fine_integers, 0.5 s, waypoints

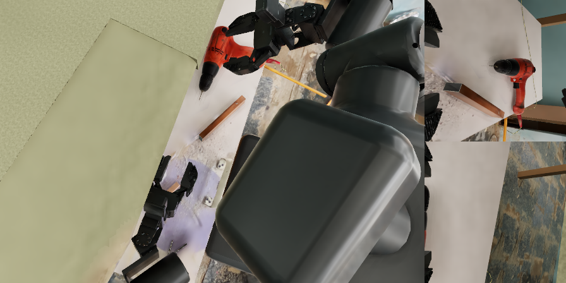R 268 -348 192, 79 18 -59, 24 -97 3, 82. L 290 -27 93, 4 -90 -43, -100 -3 -3, 55. Camera 168 29 845, 6 -19 -98, -95 -32 0
26825,-34811,19190,-27025,-3567,-13881,8240,29002,-2681,9323,15448,-15303,10145,5476

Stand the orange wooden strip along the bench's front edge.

26825,-34811,19190,-27025,-3567,-13881,8240,23859,-17263,5695,11130,-18182,6598,5497
